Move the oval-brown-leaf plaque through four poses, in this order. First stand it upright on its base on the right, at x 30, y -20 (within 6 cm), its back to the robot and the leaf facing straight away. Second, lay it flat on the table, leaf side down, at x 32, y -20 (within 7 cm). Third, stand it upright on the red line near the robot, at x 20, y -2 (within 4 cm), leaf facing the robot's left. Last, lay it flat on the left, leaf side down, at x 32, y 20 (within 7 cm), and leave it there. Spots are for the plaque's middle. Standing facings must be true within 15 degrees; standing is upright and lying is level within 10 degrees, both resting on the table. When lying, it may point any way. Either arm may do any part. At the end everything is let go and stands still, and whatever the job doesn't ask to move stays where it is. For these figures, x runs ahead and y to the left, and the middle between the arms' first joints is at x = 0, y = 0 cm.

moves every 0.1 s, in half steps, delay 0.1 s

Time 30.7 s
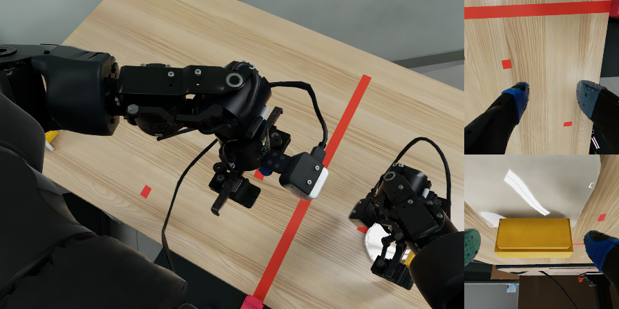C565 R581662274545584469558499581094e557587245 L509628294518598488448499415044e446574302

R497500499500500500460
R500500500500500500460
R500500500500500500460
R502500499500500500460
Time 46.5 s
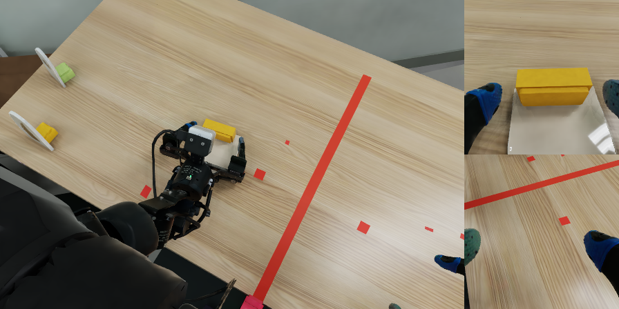C565 R564636262446549568578500562094e577567200 L495661339535525590593501464094e458600267

hold
L501458497
L500418496500500500500
L492402477492502502500
L490402462486502503500
L488402450481502504500
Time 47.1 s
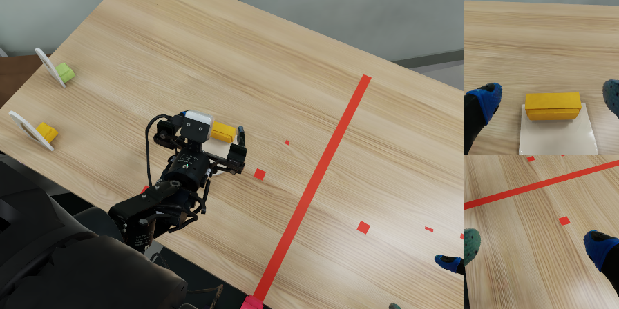C565 R564636262446549568578500562094e577567200 L493647337533530590594501465094e445598261

L488406445480504505500
L497444465488504502500
L502480487e495496482
L499504494e506504483
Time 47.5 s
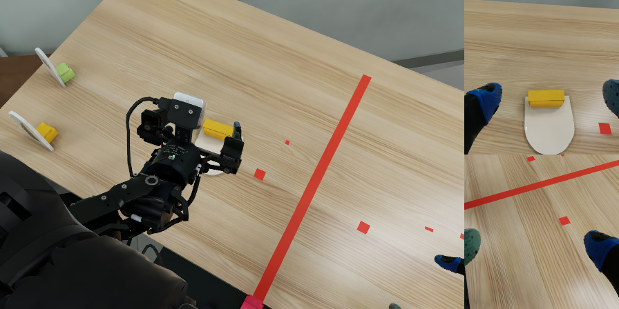C565 R564636262446549568578500562094e577567200 L492632331534539586593500463094e432592257

L496508493
L497506495
L498504497
L500504496
L501502497
L499502498
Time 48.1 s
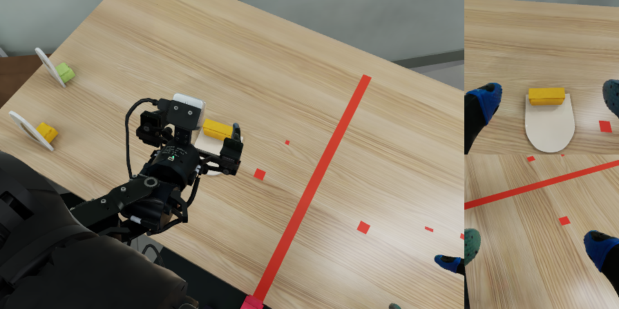C565 R564636262446549568578500562094e577567200 L491633330533540585593500464094e432592256

hold
hold
hold
hold
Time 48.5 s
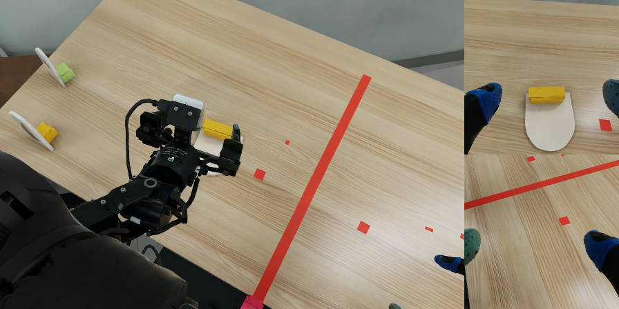C565 R564636262446549568578500562094e577567200 L491633330533540585593500463094e432592256

hold
hold
hold
hold
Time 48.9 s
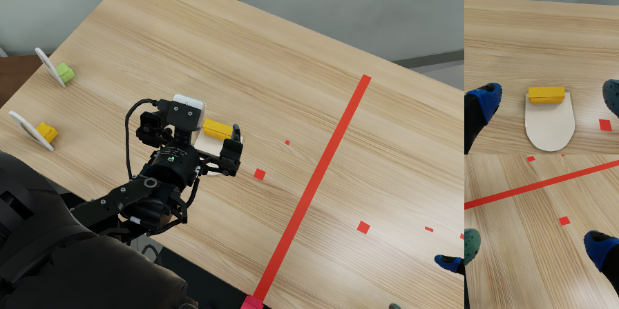C565 R564636262446549568578500562094e577567200 L491633330533540585593500463094e432592256

hold
hold
hold
hold
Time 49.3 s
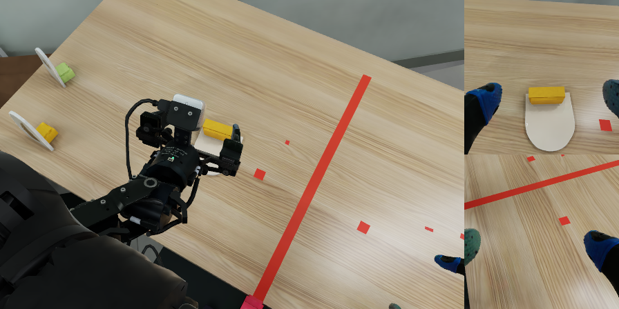C565 R564636262446549568578500562094e577567200 L491633330533540585593500463094e432592256

done
